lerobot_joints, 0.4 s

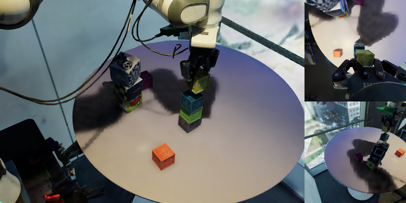R joints -8 27 -2 -94 -1 119 82, 664 -115 219, -1 -1 -100, 100 0 -1, 55. Camera 128 -609 807, 42 59 -69, 81 -59 0
{"j1.pos": -7.8, "j2.pos": 27.1, "j3.pos": -2.0, "j4.pos": -93.6, "j5.pos": -0.7, "j6.pos": 119.5, "j7.pos": 81.5, "grip.pos": 62}

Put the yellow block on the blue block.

{"j1.pos": -8.3, "j2.pos": 26.4, "j3.pos": -1.7, "j4.pos": -96.6, "j5.pos": 0.4, "j6.pos": 121.9, "j7.pos": 81.0, "grip.pos": 17}
